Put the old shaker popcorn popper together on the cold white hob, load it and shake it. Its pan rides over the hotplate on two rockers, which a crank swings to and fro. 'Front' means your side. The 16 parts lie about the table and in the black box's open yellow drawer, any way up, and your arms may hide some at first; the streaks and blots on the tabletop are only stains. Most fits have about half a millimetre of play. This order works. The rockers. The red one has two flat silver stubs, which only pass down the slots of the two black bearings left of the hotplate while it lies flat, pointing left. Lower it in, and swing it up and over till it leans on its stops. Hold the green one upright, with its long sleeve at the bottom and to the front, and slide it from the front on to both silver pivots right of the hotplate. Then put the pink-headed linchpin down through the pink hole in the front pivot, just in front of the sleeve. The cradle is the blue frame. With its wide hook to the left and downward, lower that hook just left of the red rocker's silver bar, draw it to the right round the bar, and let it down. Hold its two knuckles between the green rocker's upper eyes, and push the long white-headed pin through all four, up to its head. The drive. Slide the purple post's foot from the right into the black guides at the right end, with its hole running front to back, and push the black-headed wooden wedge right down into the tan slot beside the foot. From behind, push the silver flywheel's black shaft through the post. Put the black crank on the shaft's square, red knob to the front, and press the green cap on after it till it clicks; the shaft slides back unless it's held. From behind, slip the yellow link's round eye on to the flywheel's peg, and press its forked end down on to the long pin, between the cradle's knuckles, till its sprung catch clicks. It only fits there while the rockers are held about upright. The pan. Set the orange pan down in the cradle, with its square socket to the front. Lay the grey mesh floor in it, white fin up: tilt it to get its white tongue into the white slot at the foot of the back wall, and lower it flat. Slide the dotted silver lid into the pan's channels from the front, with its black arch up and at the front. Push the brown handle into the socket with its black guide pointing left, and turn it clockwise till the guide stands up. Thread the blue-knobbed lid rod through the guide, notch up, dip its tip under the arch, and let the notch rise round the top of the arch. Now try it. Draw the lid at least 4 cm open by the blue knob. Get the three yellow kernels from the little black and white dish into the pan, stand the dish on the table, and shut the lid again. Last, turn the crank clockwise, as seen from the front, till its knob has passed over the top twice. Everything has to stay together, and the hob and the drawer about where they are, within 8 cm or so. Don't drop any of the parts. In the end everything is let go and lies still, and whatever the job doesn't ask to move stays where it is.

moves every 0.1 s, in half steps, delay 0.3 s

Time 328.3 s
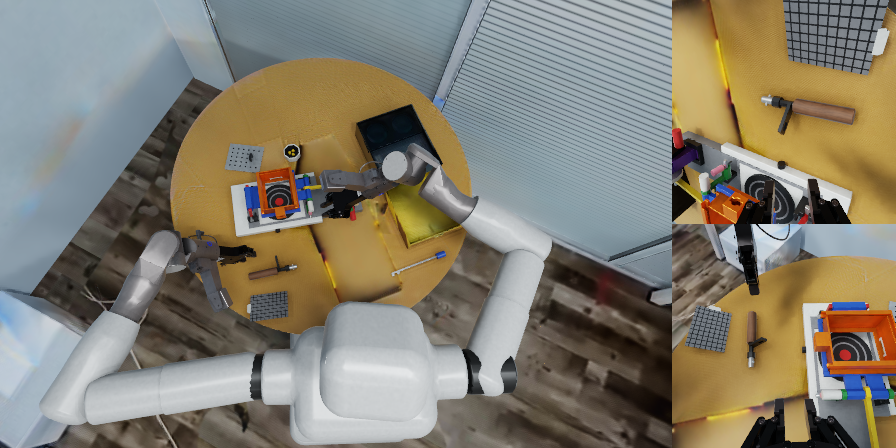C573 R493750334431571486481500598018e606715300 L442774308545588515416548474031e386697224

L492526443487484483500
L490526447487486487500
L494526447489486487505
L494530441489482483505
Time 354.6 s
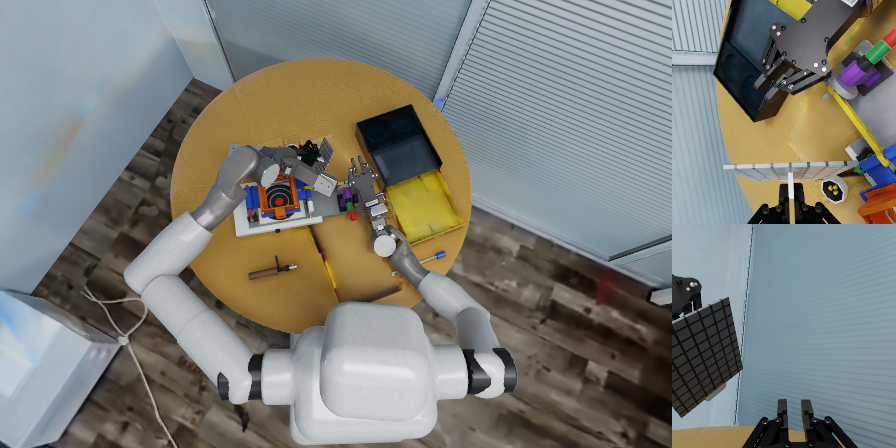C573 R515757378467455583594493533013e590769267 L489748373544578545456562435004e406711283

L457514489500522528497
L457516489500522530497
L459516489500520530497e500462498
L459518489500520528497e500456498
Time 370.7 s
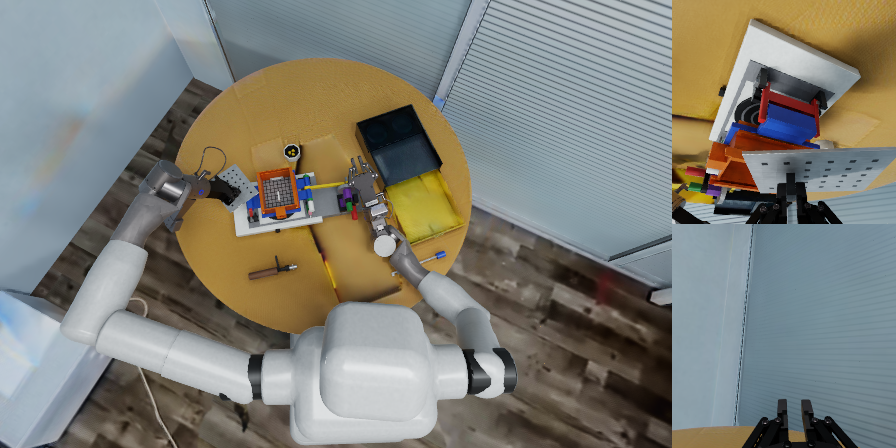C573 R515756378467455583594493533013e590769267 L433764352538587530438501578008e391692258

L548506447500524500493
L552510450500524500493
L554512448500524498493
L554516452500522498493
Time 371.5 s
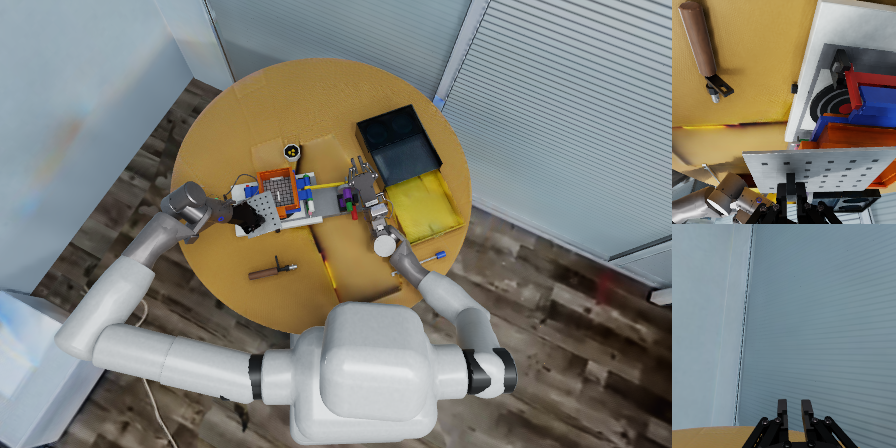C573 R515756378467455583594493533013e590769267 L452767332547587516466501594008e389694252

L529512482500508500493
L529512482500508500493
L525510488502508498493
L521508489502506498493
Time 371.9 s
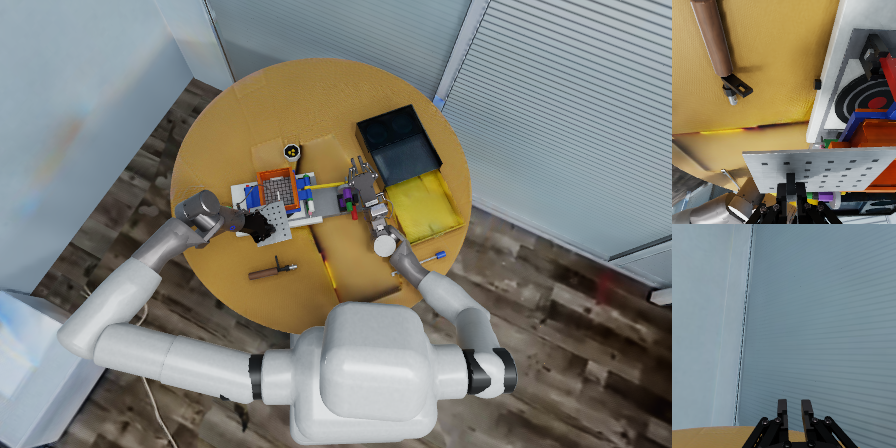C573 R515756378467455583594493533013e590769267 L459771327548587512474501597008e389696253

L515506491
L515506489500504500493
L515506489498506500493
L515508487
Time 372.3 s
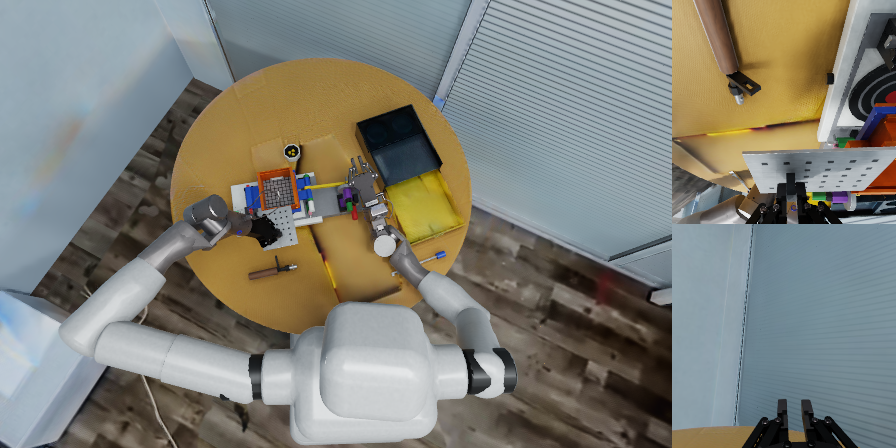C573 R515756378467455583594493533013e590769267 L463773324549587511478500597008e389696254

L515508487
L511506489
L504502496
hold
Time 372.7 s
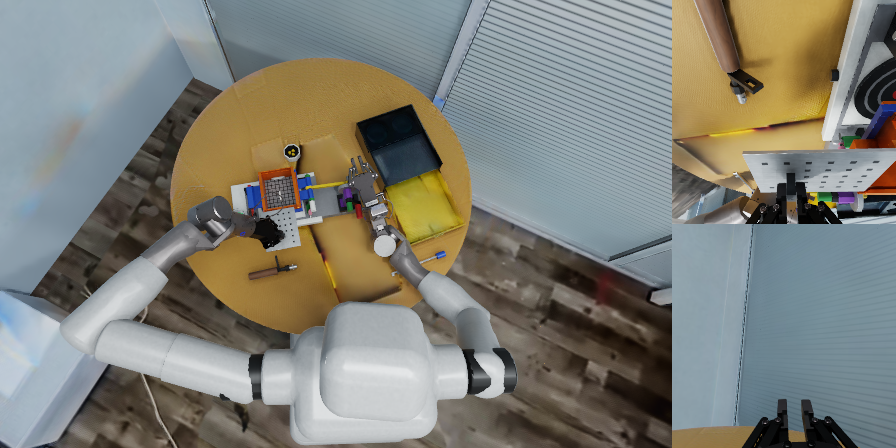C573 R515756378467455583594493533013e590769267 L465774323549587510480500598008e389696255

hold
L508500499500502498493
L514500497500504496493
L512500499
L504498504
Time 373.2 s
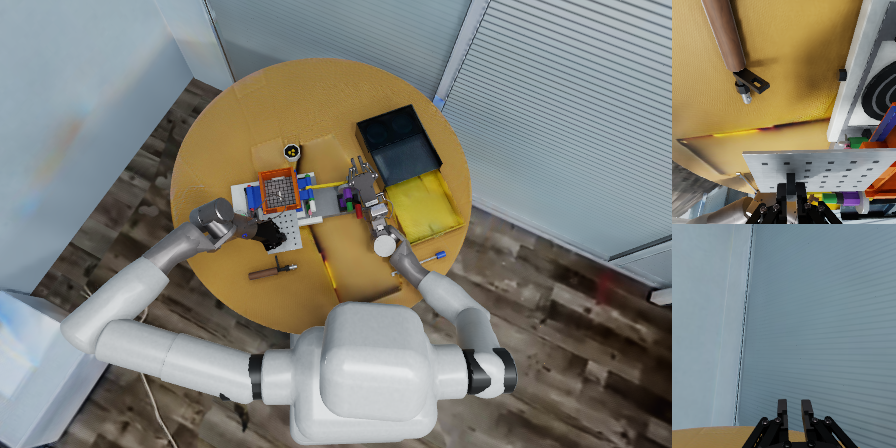C573 R515756378467455583594493533013e590769267 L466774322549587509480501598008e389696255

L499498508
L499496508
L502496504
L502496502
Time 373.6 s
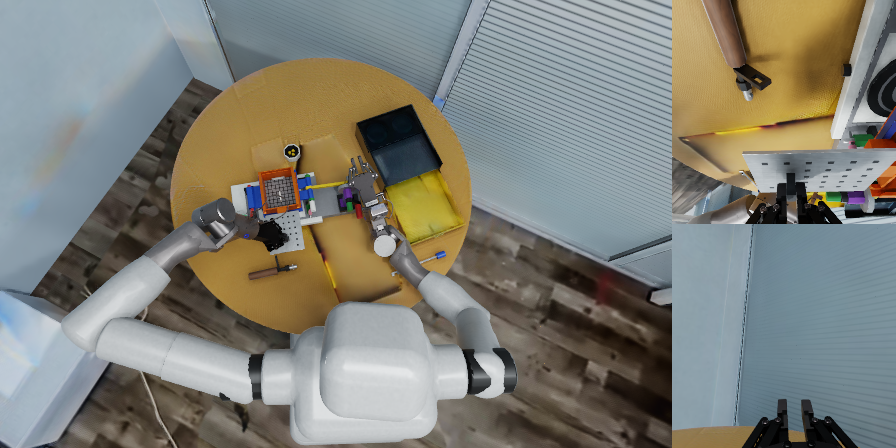C573 R515756378467455583594493533013e590769267 L467775322550586508482502598008e390696256

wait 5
L500500504
L499500510
L497502510
L497502510
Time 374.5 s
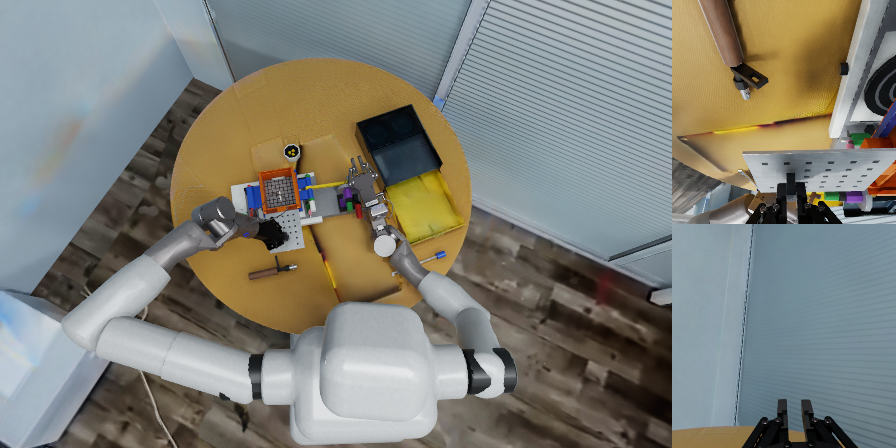C573 R515756378467455583594493533013e590769267 L467774323550586508482501598008e390695256

L497502510
L497500514
L499502510
L499502510
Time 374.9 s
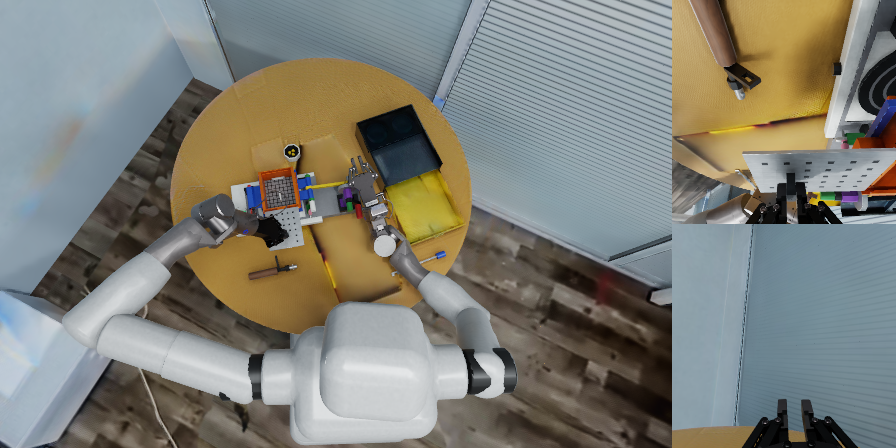C573 R515756378467455583594493533013e590769267 L467774325551586508482501598008e390695258

L497502512
L497500510
hold
hold
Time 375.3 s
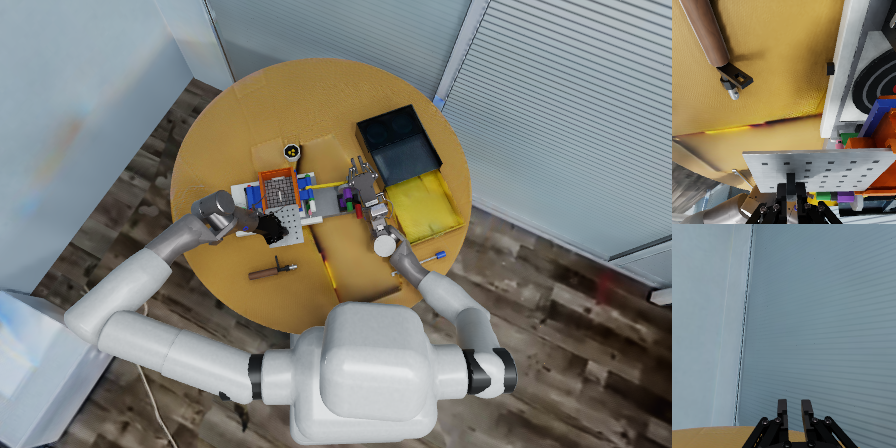C573 R515756378467455583594493533013e590769267 L467774327551586508482501598008e391695259

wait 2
L497502516
L494502530
L491500539
L493500540
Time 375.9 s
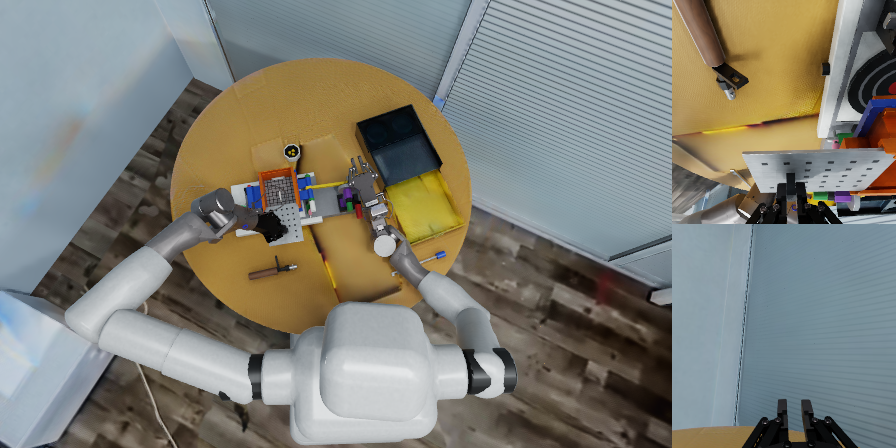C573 R515756378467455583594493533013e590769267 L466774328551586508482501598008e392694260

L493500540
L491502539
L491500539
L491500539
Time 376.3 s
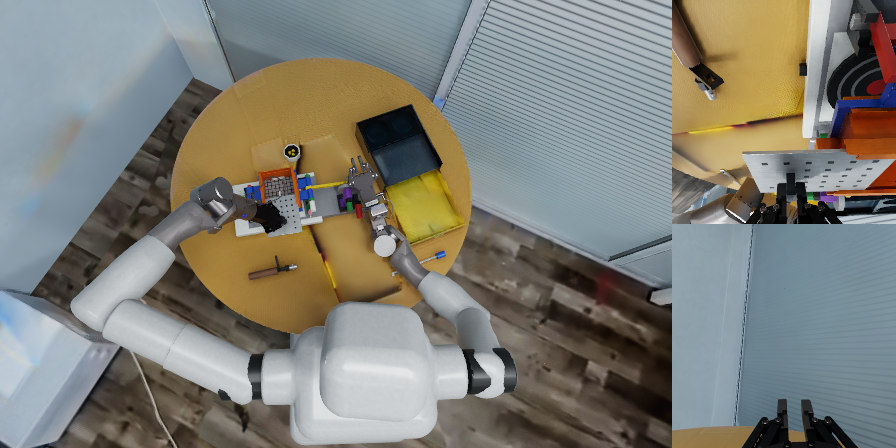C573 R515756378467455583594493533013e590769267 L465774336551586508482501598008e394693266

L493500540
L493500542
L493500540
L494500534
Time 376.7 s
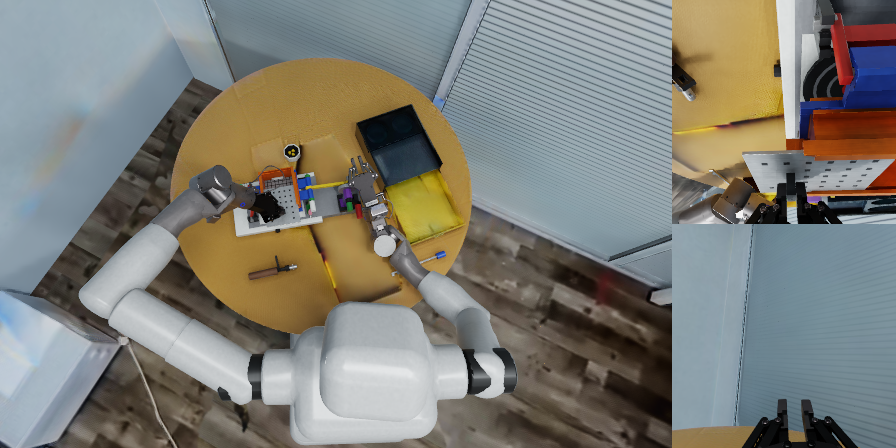C573 R515756378467455583594493533013e590769267 L463774343551586508482502598008e398693271

L494500526
L496500522
L497500518502498500493
L497500516
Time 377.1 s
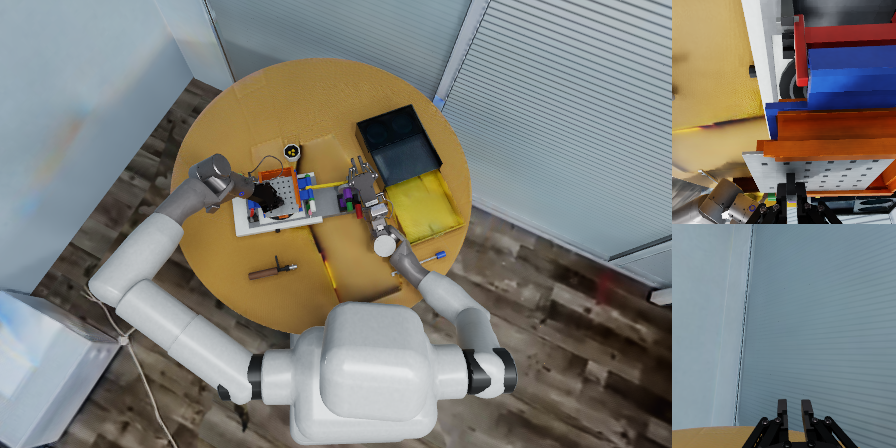C573 R515756378467455583594493533013e590769267 L462774349550586508482502598008e401693276

L497500516
L497500512
L497500512
L497500512
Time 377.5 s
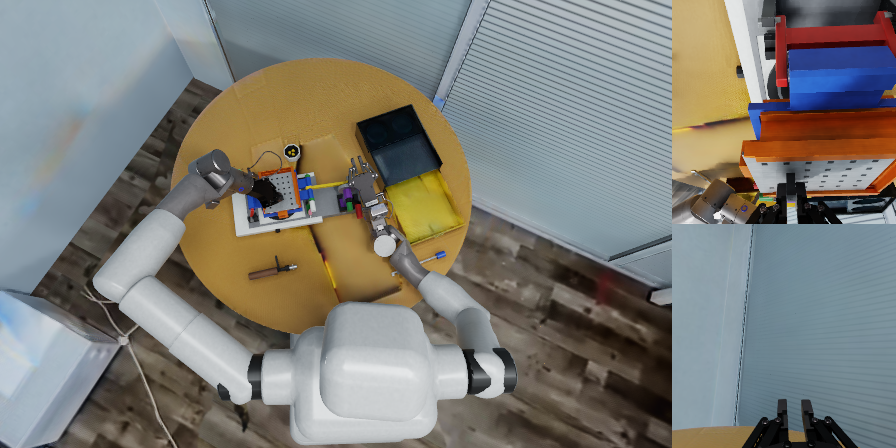C573 R515756378467455583594493533013e590769267 L462774353550586509481501598008e402693278

L497500510
L500500504
hold
hold
